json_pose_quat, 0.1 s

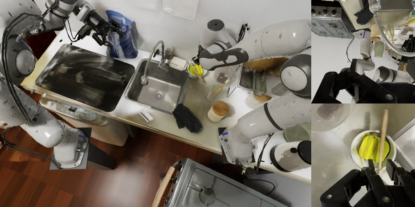R 431 -292 162, 17 -6 -98, -40 91 -12, 30. L 406 168 366, -48 -73 -49, 86 -51 -9, 89. Camera -245 -2 1070, 41 -1 -91, -2 -100 0
{"right": {"position": [0.431, -0.292, 0.162], "rotation": [0.077, -0.210, 0.974, -0.046], "gripper": 0.030}, "left": {"position": [0.406, 0.168, 0.366], "rotation": [0.217, 0.739, 0.448, -0.455], "gripper": 0.089}}

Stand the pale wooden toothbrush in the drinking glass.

{"right": {"position": [0.427, -0.284, 0.156], "rotation": [0.062, -0.210, 0.975, -0.040]}, "left": {"rotation": [0.217, 0.739, 0.448, -0.454]}}
